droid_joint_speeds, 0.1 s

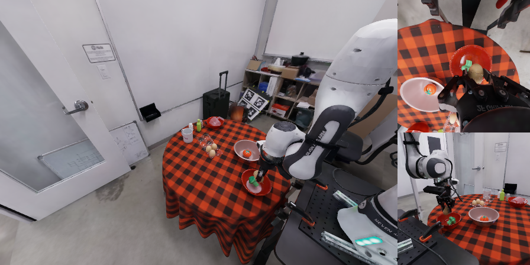R joints 1 21 -1 -158 -11 180 5, 362 23 112, 0 0 -100, -11 99 0, 46. Camera 290 520 748, 58 -52 -63, -68 -73 -3

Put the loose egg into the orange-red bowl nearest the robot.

[0.29, 0.01, -0.13, -0.11, 0.24, 0.11, 0.48, 0.94]
